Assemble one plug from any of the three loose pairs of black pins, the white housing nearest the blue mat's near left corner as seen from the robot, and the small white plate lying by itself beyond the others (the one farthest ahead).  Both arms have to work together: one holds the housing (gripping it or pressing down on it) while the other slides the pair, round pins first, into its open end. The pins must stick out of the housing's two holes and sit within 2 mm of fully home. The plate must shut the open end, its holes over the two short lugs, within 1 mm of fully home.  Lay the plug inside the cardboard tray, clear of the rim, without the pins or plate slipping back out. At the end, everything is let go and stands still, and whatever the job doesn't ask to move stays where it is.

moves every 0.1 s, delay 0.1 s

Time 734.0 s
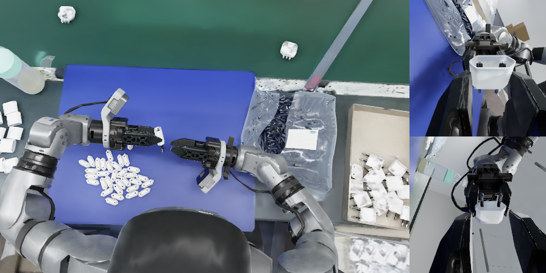C578 R481651276403480514510414450033e551643235 L477647280598518495513415450032e423624242

R493498500500499501500
R486497499499498502496
R481496499499498503500e492498512
R483496500e495497512
R486497501
R492499502
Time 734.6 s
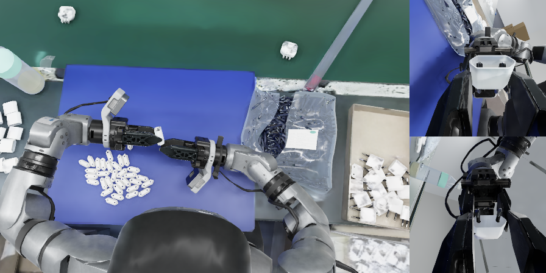C578 R475649276403477512514414451030e549643238 L477647280598518495513415450033e423624242

R495498503
R498498502
R499499502
hold
hold
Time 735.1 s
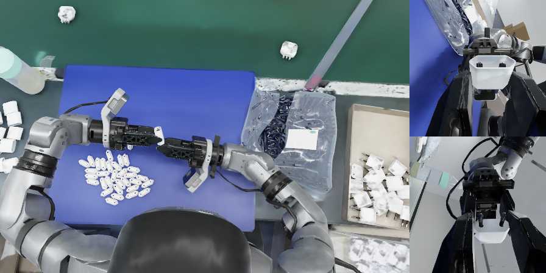C578 R473649276403478512514414451030e548643239 L477647280598518495513415450033e423624242

R499498501
hold
hold
hold
R500498500500500500495
R500498500500500500495
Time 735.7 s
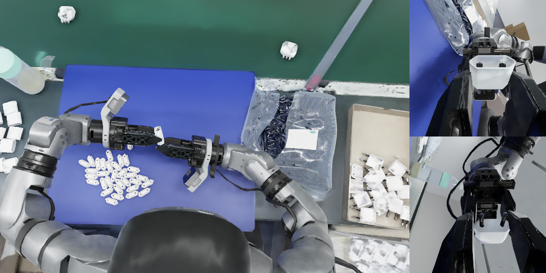C578 R473649276403478512514414451029e548643239 L477647280598518495513415450033e422624242

R500499499500500500495
R501501498500500500495
R502502497500500500495
R502503496500500500495
R502503495500500500495e505497501
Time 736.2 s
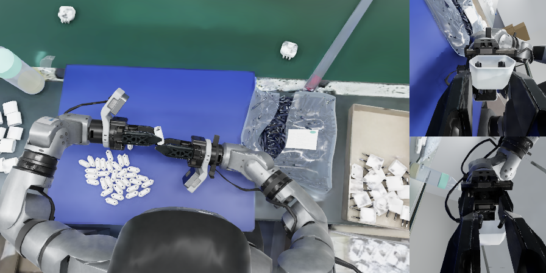C578 R473648276403477512514414451022e548643239 L477647280598518495513415450033e422624242

R501504495500500500495e506497502
R501503495499500500509
R501503497
R501503497
R501503497
